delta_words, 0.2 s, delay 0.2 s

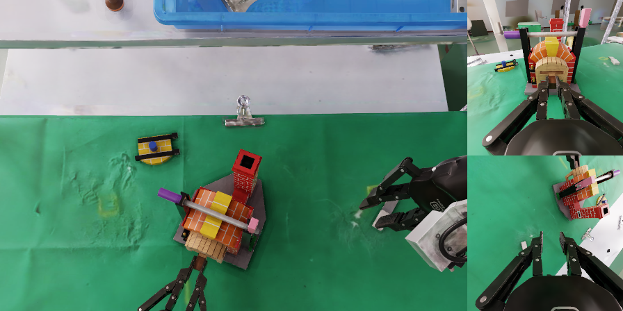R 200 692 159, -46 89 1, -68 -36 64, 31. L -57 825 100, 37 18 91, 93 -1 -37, 14. Camera 891, 0 94 33, 100 0 0

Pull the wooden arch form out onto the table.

R right 0 tipaway 0 open 1 L left 9 near 24 tipaway 0 close 14
